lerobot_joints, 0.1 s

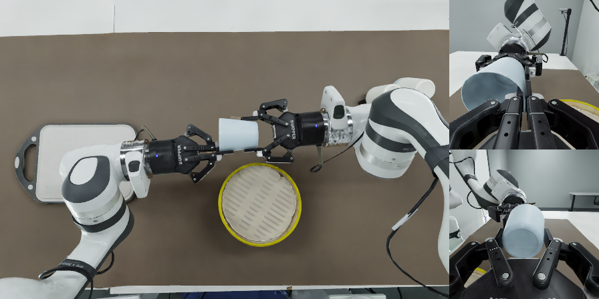R joints -1 16 13 -114 93 100 -131, 552 -26 267, -8 100 0, 100 8 0, 66. L joints -24 5 2 -127 -106 106 134, 518 14 272, 9 -100 -2, -100 -9 1, 5. Camera 457 11 896, 10 1 -99, -2 -100 -2
{"right_j1.pos": -0.7, "right_j2.pos": 16.5, "right_j3.pos": 13.4, "right_j4.pos": -113.8, "right_j5.pos": 93.0, "right_j6.pos": 99.6, "right_j7.pos": -130.9, "right_grip.pos": 75, "left_j1.pos": -23.6, "left_j2.pos": 4.8, "left_j3.pos": 2.1, "left_j4.pos": -127.3, "left_j5.pos": -105.7, "left_j6.pos": 106.4, "left_j7.pos": 134.1, "left_grip.pos": 6}

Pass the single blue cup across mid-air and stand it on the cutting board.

{"right_j1.pos": -0.5, "right_j2.pos": 16.6, "right_j3.pos": 13.6, "right_j4.pos": -113.6, "right_j5.pos": 93.0, "right_j6.pos": 99.6, "right_j7.pos": -130.8, "right_grip.pos": 31, "left_j1.pos": -23.5, "left_j2.pos": 4.7, "left_j3.pos": 2.1, "left_j4.pos": -127.5, "left_j5.pos": -105.3, "left_j6.pos": 106.0, "left_j7.pos": 134.1, "left_grip.pos": 0}
